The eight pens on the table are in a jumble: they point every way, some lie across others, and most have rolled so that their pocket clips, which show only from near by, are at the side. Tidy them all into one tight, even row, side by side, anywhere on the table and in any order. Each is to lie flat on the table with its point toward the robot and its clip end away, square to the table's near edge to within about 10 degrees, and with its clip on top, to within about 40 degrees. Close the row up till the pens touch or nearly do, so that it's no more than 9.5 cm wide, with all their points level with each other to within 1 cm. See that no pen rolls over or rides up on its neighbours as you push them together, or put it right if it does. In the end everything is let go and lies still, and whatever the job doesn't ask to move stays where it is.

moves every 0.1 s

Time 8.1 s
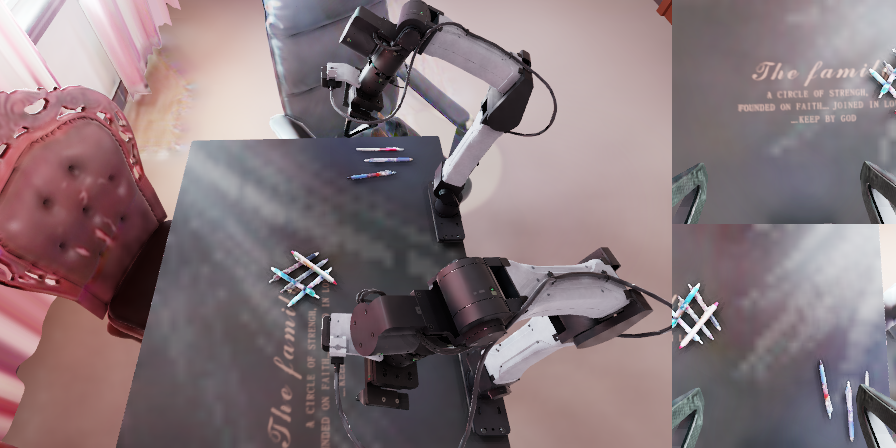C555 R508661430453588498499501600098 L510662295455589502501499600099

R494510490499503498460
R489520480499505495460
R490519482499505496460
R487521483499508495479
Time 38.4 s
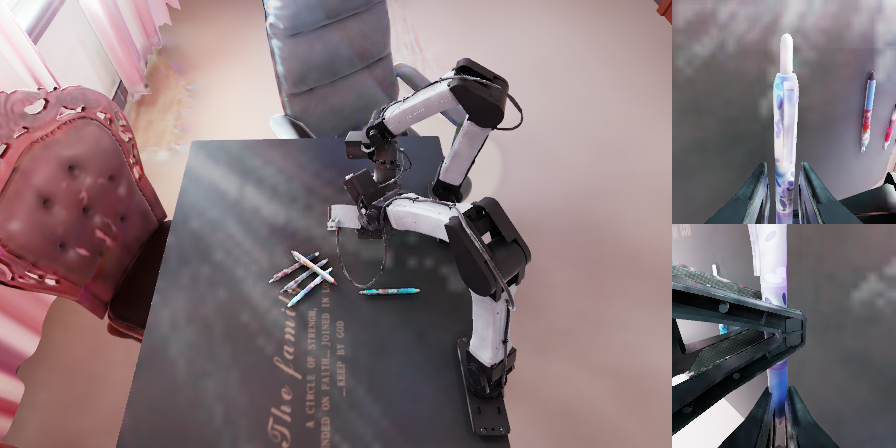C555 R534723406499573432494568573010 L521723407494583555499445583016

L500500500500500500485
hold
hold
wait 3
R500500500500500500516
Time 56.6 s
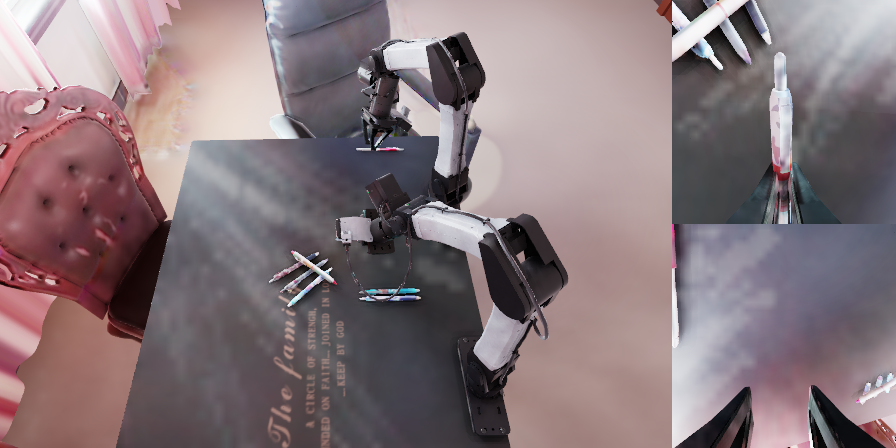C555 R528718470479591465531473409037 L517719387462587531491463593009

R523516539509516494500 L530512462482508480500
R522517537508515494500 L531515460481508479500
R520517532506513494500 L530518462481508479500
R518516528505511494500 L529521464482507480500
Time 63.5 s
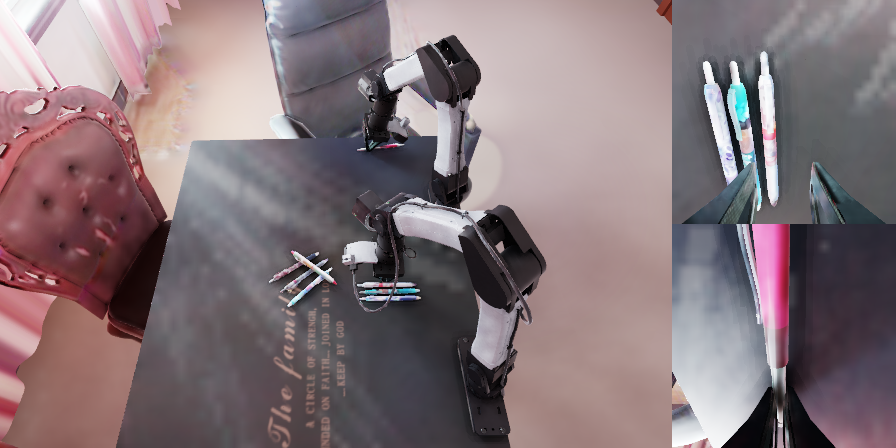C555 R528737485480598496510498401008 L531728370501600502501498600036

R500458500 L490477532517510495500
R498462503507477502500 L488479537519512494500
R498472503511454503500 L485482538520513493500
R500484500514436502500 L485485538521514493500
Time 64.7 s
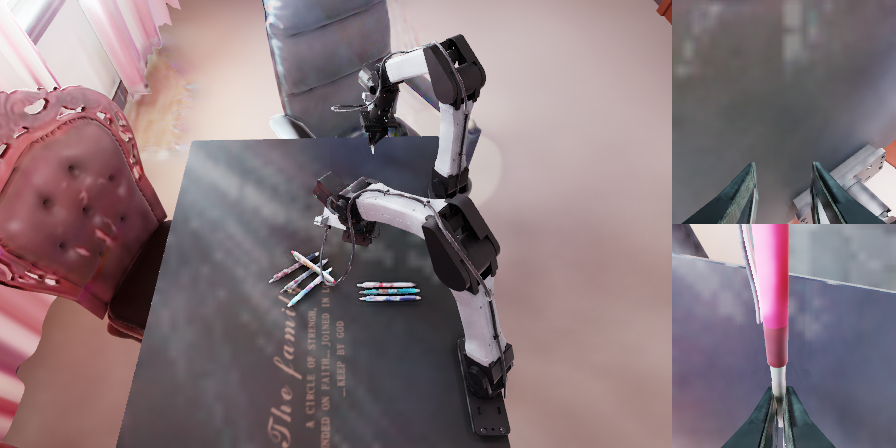C555 R529731483482598494595519526008 L521722399525587543525451584036

R493473480505454508500 L487485538522512496500
R492468467499470508500 L488486534520510497500
R492467460495477509500 L490486531519509497500
R493471457492482509500 L491486527517508497500
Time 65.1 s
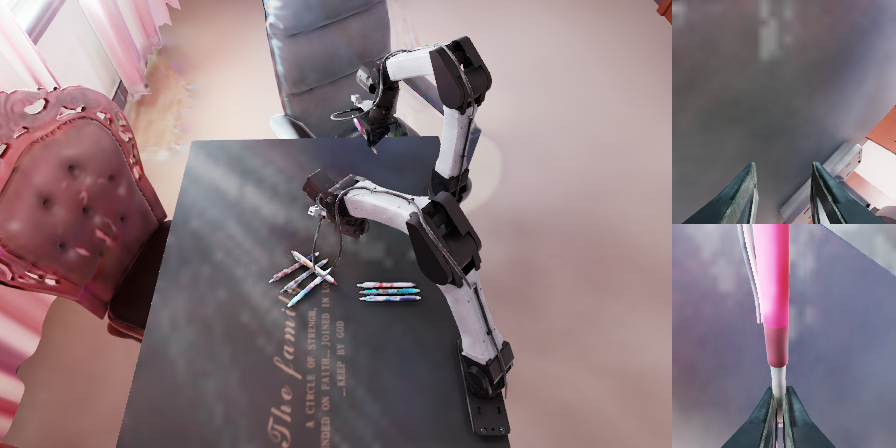C555 R528724475481598488581522555008 L518723408533579551529440574036

R495478451489484508500 L491486526517508498500
R495483448487486507500 L491486526516507498500
R495484448487486508500 L492487524516507498500
R494486449487487508500 L492487524515506498500
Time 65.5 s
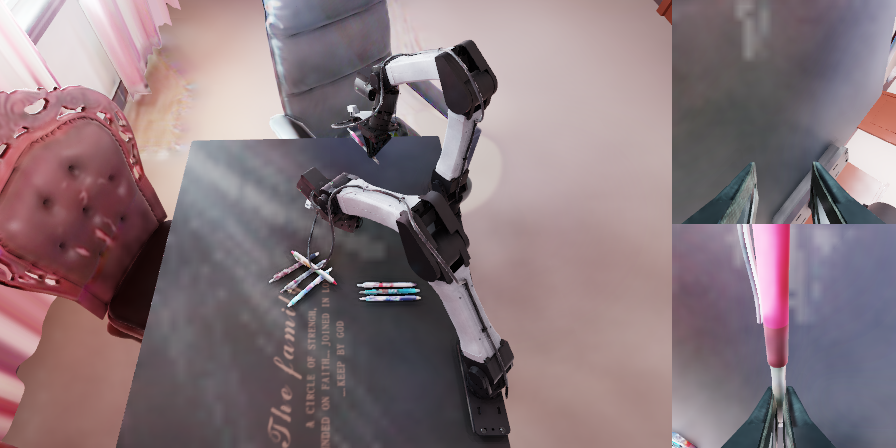C555 R527722461482595475572530562008 L517723415538573556531433567036

R494488448487487509500 L493487524515507498500
R494490449487488509500 L494487524515506498500
R494492449487488509500 L496488523514506498500
R493492451487488509500 L497488521513506498500
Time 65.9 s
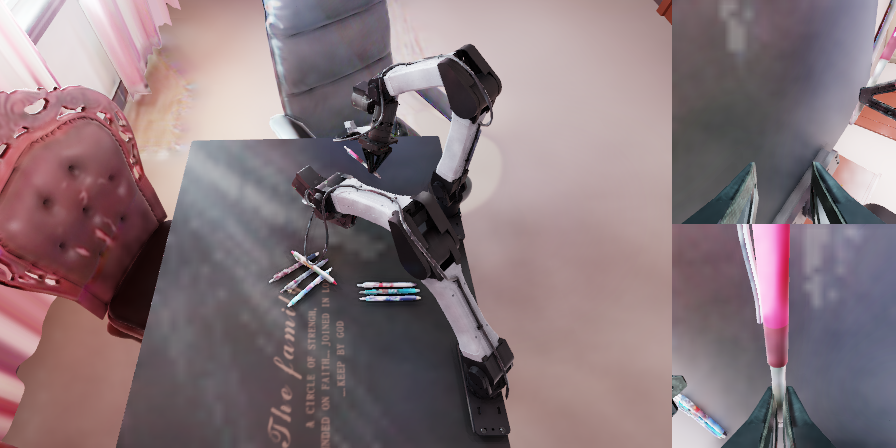C555 R527723446483591462563540567008 L515723420541568560531427561036

R493493454488489509500 L496487520513506499500
R493491466490492509500 L497487516512505499500
R493491472491494509500 L499487513510505499500
R492491476493495509500 L499487512509504499500
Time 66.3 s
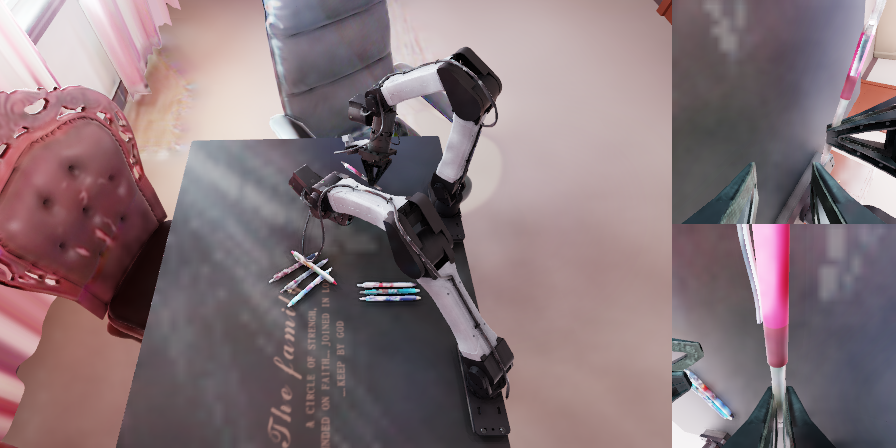C555 R527724436485587452556547568008 L514723423543565563532424557036

R493492476493495509500 L499487511509504500500
R492492478494495509500 L501488509508504499500
R491492483494496508500 L501489509508504499500
R491491485495497508500 L501489509508504499500
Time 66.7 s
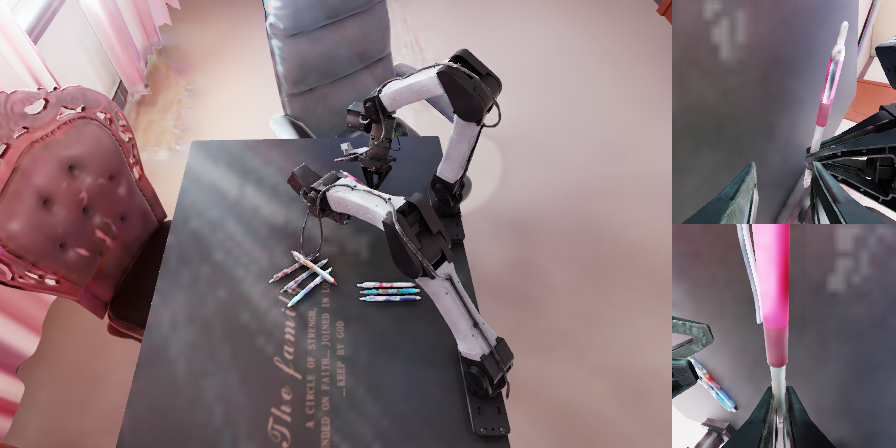C555 R527724430486584448552551568008 L514723424544564563532423555036

R492492487495497508500 L501489509508504499500
R493493487495498507500 L501489508508504500500
R493492487495498507500 L501488508508504500500
R493492487496498507500 L501488508507504500500
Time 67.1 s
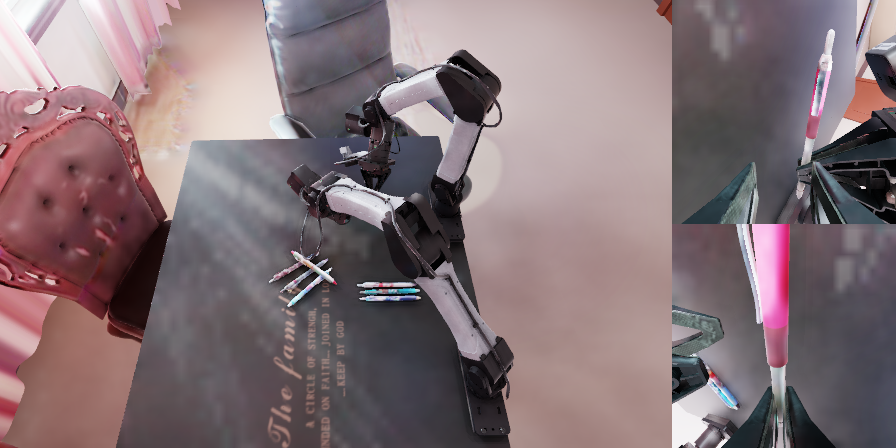C555 R526725428487583445550553569008 L514723425545563564532422554036

R493491490496499507500 L501489508507503500500
R493491493497499507500 L501490506506503500500
R493490496497500507500 L502494504504502499500
R493490496497500506500 L500496503
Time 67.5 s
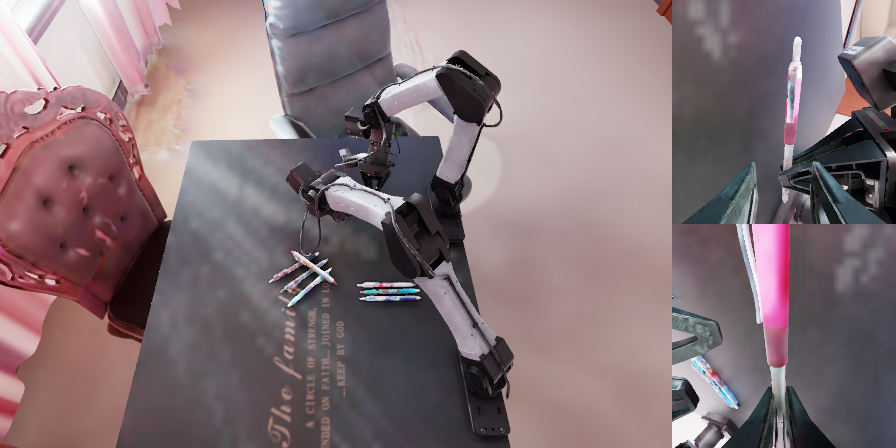C555 R526725426487582445549554569008 L514721426546559566533419549036

R494490496497500506500 L500498502
R494490496497500506500
R495491497498500505500
R496493498499500504500
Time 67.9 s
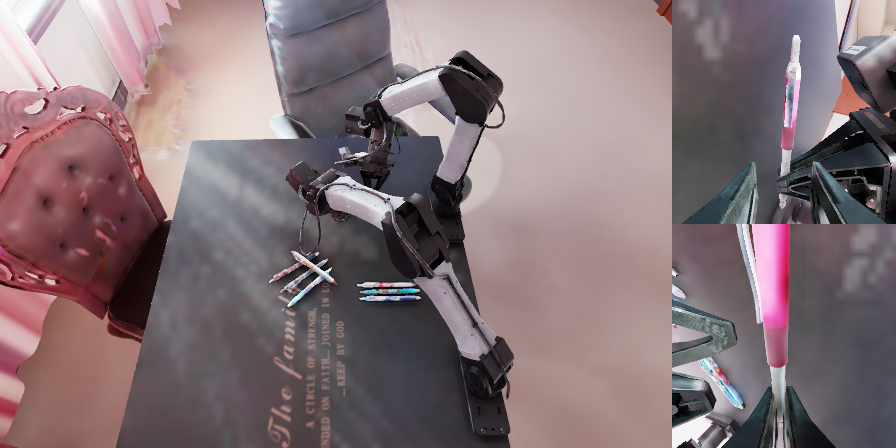C555 R525723426483581443547557568008 L514720427547558566533419548036

R498496499
hold
hold
hold
